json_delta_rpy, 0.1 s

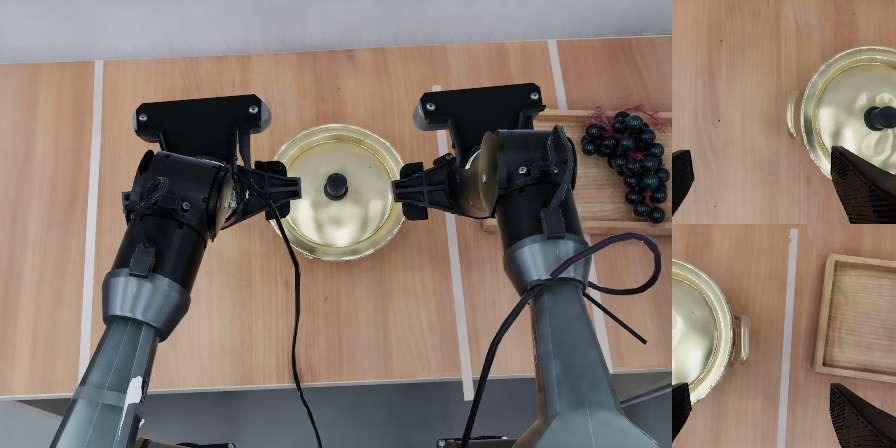R 279 -134 154, 31 6 -95, 8 -100 -4, 91. L 274 111 167, 37 -1 -93, 6 -100 3, 90. Camera -30 2 904, 34 -1 -94, -2 -100 0

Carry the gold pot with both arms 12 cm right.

{"right": {"position": {"x": 0.5, "y": 0.0, "z": 0.0}, "grip": 1.00}, "left": {"position": {"x": 0.3, "y": -0.8, "z": -0.5}, "rotation": {"roll": -0.1, "pitch": -0.1, "yaw": -0.1}, "grip": 1.00}}
